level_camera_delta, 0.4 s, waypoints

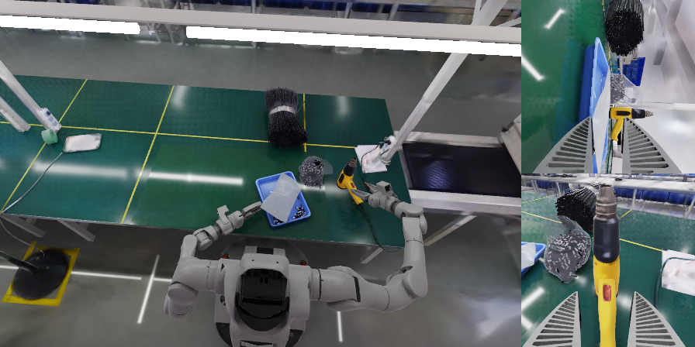R 540 1247 728, -35 58 74, 90 0 43, 77. L 4 1304 642, 80 15 58, 12 -99 8, 45. Camera 1374, 1 84 55, 100 -1 0

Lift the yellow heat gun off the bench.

R500500500500500500501 L474440476500501499501
